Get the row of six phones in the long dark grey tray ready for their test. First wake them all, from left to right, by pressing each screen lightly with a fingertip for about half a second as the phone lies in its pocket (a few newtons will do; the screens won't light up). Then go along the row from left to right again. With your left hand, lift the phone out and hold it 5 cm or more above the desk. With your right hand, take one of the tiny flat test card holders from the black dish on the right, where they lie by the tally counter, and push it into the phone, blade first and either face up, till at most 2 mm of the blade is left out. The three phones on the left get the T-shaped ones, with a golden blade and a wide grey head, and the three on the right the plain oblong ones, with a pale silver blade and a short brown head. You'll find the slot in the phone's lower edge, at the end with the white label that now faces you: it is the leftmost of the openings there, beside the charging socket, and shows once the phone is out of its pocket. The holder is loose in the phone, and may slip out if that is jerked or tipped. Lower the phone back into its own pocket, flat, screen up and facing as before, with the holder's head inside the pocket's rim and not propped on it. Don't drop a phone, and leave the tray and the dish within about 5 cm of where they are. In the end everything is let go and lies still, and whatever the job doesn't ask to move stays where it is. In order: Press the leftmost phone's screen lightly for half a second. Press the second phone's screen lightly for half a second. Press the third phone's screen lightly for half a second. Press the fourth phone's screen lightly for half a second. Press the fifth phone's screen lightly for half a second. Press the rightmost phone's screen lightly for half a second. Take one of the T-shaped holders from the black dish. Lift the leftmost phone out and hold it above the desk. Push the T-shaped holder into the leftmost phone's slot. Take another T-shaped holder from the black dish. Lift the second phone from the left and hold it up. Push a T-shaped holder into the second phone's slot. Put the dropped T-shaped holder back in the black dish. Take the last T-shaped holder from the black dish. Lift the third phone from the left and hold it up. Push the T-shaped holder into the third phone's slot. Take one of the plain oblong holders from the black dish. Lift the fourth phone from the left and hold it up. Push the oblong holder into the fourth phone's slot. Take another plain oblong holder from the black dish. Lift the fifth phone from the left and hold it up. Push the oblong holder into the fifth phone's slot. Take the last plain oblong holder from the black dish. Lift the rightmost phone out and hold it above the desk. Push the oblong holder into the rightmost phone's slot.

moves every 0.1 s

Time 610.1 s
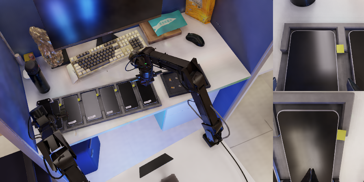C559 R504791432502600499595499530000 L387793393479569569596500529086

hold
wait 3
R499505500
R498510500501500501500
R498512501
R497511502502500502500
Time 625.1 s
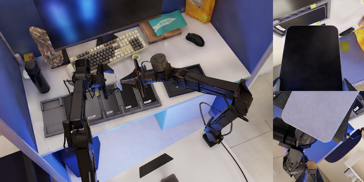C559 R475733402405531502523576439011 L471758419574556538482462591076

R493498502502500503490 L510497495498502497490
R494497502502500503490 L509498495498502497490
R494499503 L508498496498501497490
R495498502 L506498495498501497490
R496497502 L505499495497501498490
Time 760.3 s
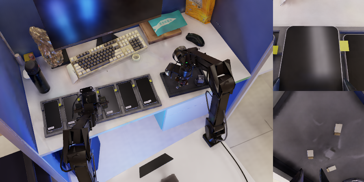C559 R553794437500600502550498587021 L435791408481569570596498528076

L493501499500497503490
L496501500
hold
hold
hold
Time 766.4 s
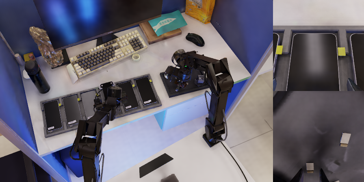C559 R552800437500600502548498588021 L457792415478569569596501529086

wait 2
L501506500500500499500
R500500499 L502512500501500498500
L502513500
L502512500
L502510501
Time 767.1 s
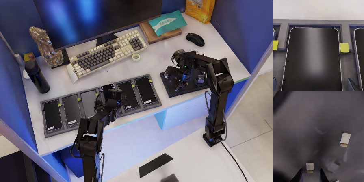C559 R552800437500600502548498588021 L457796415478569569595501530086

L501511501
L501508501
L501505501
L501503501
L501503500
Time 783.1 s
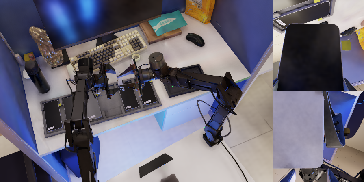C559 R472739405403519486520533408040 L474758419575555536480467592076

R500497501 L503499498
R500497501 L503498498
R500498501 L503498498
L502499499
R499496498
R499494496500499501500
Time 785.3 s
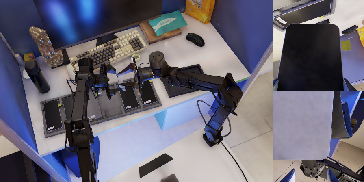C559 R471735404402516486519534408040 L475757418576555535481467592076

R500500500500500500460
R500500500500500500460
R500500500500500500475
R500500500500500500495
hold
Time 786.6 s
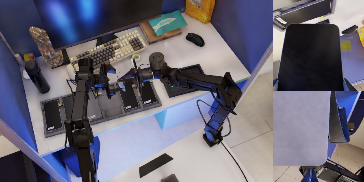C559 R471737405402516485519533408000 L475757418576555535481467592076

R501507503
R501505502
R500504502
R500503502
R500503502
R500503502
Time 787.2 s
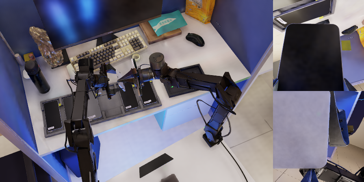C559 R471738405402516485520533408000 L475757418576555535481467592076

R500503502
R500503501
R500502501
R500502501
R500502501
R500502501
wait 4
R505493497504500500500
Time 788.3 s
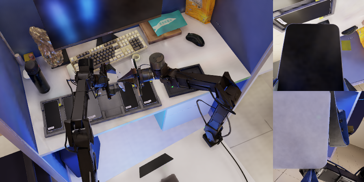C559 R472738405402516485520534408000 L474757418576555535481467592076

R510484494508501499500
R513483491514501499500 L499501500501502503490
R512483489520499500500 L498503499503503507490
R510486489522499500500 L496507500504504512490
R509488489522499500500 L494513500504505515490
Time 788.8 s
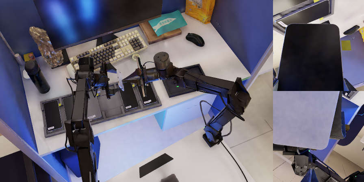C559 R477733403403522492519555418000 L474756418573559535488461591076

R511489491523498500500 L493514500505505516490
R512492493523497499500 L493516499505505517490
R516499498521493497500 L493515500505506517490
R519504503519490495500 L492513500506506517490
R522508508516486493514 L492513500505506517490
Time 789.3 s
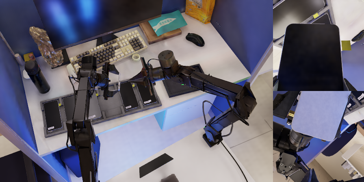C559 R485734404405532493529575441002 L472760417562570534506452587076

R523510508514483492505 L491514500505505518490
R524514509513482491500 L492512500505505517490
R524516509512482491500 L491512500506506517490
R524515509512482491507 L490510500506506518490
R524514509512481491508 L490509500507505518490
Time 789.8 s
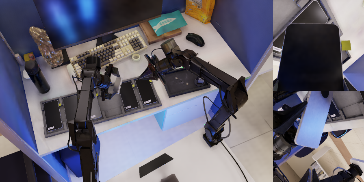C559 R496743412416551481554576465004 L470764417549580535526449582076

R525514509511481492507 L490509501507505518490
R525515509511481492500 L490509502507505518490
R525514509511482492505 L489509502507505518490
R525514511512483492500 L489508502507505518490
R525515512512483492505 L489507502507505518490
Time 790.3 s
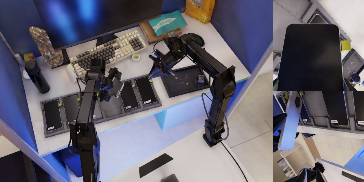C559 R508752420433568471572569494013 L468768416534586538546449573076

R524515513512483491500 L488507503507505519490
R524515513512484491500 L488508502507505519490
R524515513512484492500 L487507503508505519490
R524515514511484492506 L487507503508505519490
R523515515511484491506 L487506504508505519490
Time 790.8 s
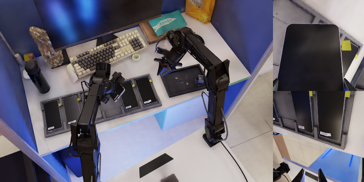C559 R520761428453584472581554524019 L466772415518588544564455562076

R523515515512484491500 L487507504508505519490
R523514516512485492500 L487508504508504519490
R524515517512485492500 L487509504508504519490
R523516517512485491500 L487510505508504519490
R522520517512485491500 L486511505508504519490
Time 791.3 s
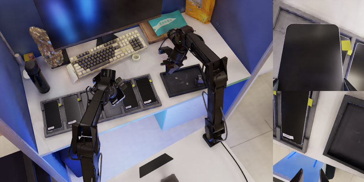C559 R533770436474594480579533552021 L464777414505586551579465550076

R521523517511485492500 L486512505508503519490
R513515512507490495500 L487506505507501514490
R511516511507491496500 L488505505507501513490
R514522512508489495500 L487507505507502515490
R513520512508491495500 L488507505506501514490
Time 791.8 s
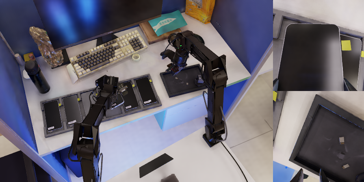C559 R541781442488599489572516568021 L462783414496582557588475541076

R512519513508491495500 L488507504506501514490
R510519512508491496500 L487507504507501514490
R510518511507492496500 L488506504506500514490
R506512509505494498500 L489501505505499511490
R504509507504495498500 L489501505506499511490
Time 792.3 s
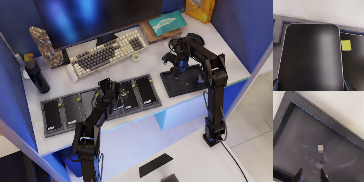C559 R547790447497600498564503577021 L461787414490577563592483535076

R504509506503496498500 L488505503505499512490
R504508505503496499500 L488505503504499512490
R502506504503496499500 L489502504505498510490
R501504503503497500500 L489503503504498510490
R499502502 L489503502503497508490
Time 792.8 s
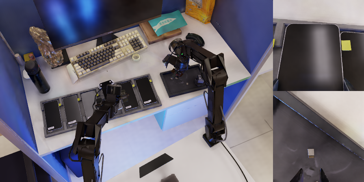C559 R550794449501600502560498580021 L460790414486573567595490531076

R498499501 L489503503503498509490
R497497501 L489506503503498510490
R497497500 L489507502504498511490
R497497500 L489505502503498509490
R497497500 L490501502502497507490
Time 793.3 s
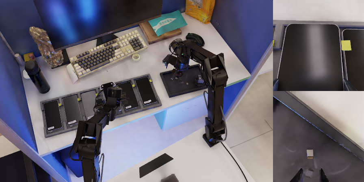C559 R550794449501600502560498580021 L460792415484571569596495527076

R497497500 L490499502502496506490
R498498500 L490500502502495505490
R498498500 L490500502502496505490
R498498500 L490500501501496505490
L493500500501497504490
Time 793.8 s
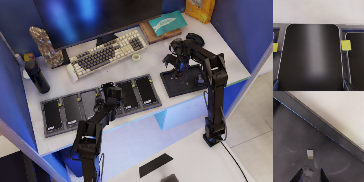C559 R549794449500600502560498580021 L458792415481569570596498529076

L495500500500498502490
L498500501
hold
hold
hold
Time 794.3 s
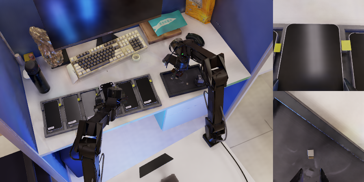C559 R549794449500600502560498580021 L458792415479569569595499530076

hold
hold
hold
L499504500501500501490
L499508500
L500511500
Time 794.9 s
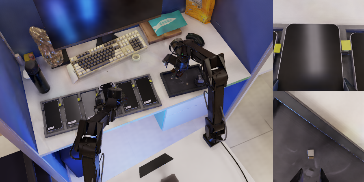C559 R549794449500600502560498580021 L457794415478568570595499530076

L500511500
L500508501
L500507501
L500508500
L500507499
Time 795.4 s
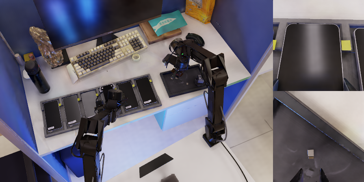C559 R549794449500600502560498580021 L457797415478568570595500530076

L500506500
L501504500
L501505500
L501505500
L501504500
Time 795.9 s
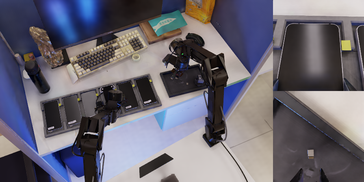C559 R549794449500600502560498580021 L457799416478568570595500530076

L501502499
hold
hold
hold
hold
hold
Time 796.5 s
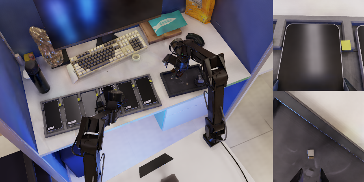C559 R549794449500600502560498580021 L457799416478568570595500530076

hold
L500501499500500500514
L500501499500500500511
L500501499499500500508
hold
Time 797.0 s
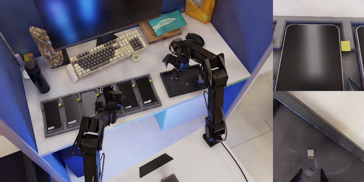C559 R549794449500600502560498580021 L457799416478567571595500530086

L500501499
hold
L500496500
L501491500
L505479502
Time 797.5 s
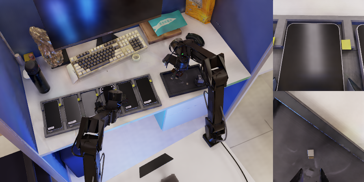C559 R549794449500600502560498580021 L457798415478568570595500530086

L509469503
L521477506
L530490507
L533500507
L519504503
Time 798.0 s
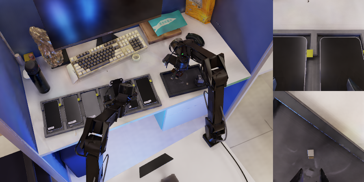C559 R549794449500600502560498580021 L470789419479567571596500528086

R500506499 L513503503
R499510499499499499500 L514502504499499500500
R499511500 L516502504
R499512500 L514502503
R500511500 L509503503
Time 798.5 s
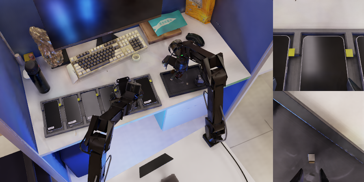C559 R549797449500600502560499580021 L477789421480568571596499528086

R501508500 L505503501
R501507500 L503504501
R501508500 L504505502
R501509500 L505506502
R501509500 L505506501
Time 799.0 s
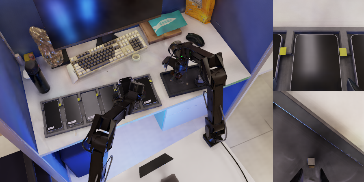C559 R549798449500600502560498580021 L480791422480568570596499528086

R501509500 L505505501
R501508500 L503504501
R501506500 L501503500
R501504500 L499502500
R501504500 L498501500
R501504500 L498501500
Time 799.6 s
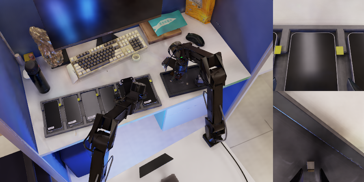C559 R549800449500600502560499580021 L481792422480568570596499528086

R501503500
hold
hold
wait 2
L501505500499500500500
L501510501498500499500
